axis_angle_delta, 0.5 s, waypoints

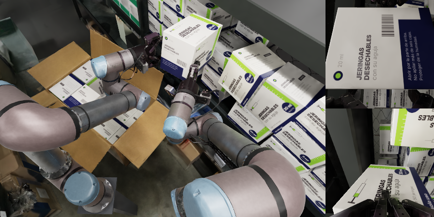R 440 -166 426, 95 -31 3, 2 -3 -100, 1. L 545 -43 421, 54 -83 -13, -12 7 -99, 88. Camera -114 -37 990, 52 1 -85, 1 -100 0

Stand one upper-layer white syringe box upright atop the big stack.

right position: -0.9 -1.1 -0.2; rotation: -0.55 -0.73 -0.41 5.5; gripper: 0.0
left position: -0.8 -2.5 0.3; rotation: -0.47 -0.67 -0.58 6.6
